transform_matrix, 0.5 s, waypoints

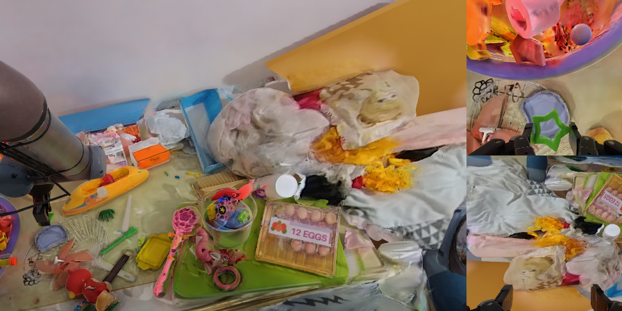R 374 -477 636, 49 -1 -87, -2 100 -2, 88. L 605 540 96, -1 15 -99, 100 3 0, 45. Camera -198 194 964, 72 -16 -67, -22 -97 0
right matrix: -0.869 -0.015 0.495 0.374 -0.025 1.000 -0.012 -0.477 -0.495 -0.023 -0.869 0.636; gripper: 0.088
left matrix: -0.026 1.000 -0.007 0.605 0.989 0.027 0.146 0.540 0.146 -0.003 -0.989 0.096; gripper: 0.045

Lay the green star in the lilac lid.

left matrix: -0.029 1.000 -0.010 0.604 0.989 0.030 0.146 0.545 0.146 -0.006 -0.989 0.035; gripper: 0.005
